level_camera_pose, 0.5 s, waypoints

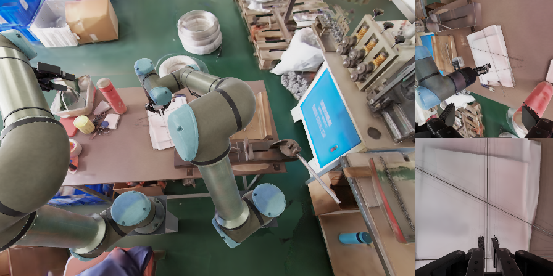R -247 866 606, 0 100 -1, -94 0 -34, 11. L -508 554 518, 64 70 30, -75 66 7, 88. Camera 935, 0 89 46, 100 0 0
R438716401500600499406500466011 L373639379564570530425566507088

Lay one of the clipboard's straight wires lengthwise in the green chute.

R438722401500600499406500466012
